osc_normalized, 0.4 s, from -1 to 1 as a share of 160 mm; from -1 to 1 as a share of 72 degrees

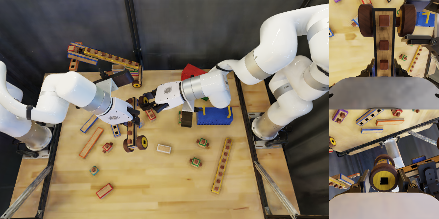R 41 11 264, 1 90 -43, -94 15 29, 51. L -41 57 261, 0 -43 -90, 0 -90 43, 31. Camera -350 -63 988, 44 0 -90, -4 -100 -2

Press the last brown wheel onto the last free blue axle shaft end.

[0.002, 0.014, -0.005, 0.002, 0.000, 0.001, 0.09, 0.000, 0.000, 0.000, 0.000, 0.000, 0.000, 0.57]
